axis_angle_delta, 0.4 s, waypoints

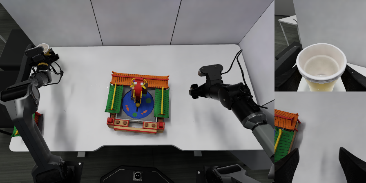R 322 -248 203, 52 9 -85, 17 -98 1, 71. L 579 505 93, 89 32 -33, 35 -94 1, 67. Camera 2 -5 852, 42 2 -91, 1 -100 -2

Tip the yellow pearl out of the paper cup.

right position: 0.0 0.0 0.0; rotation: 0.42 0.56 -0.72 0.1; gripper: 7.2
left position: 0.2 1.2 -1.7; rotation: 0.41 -0.89 0.20 5.2; gripper: 6.4
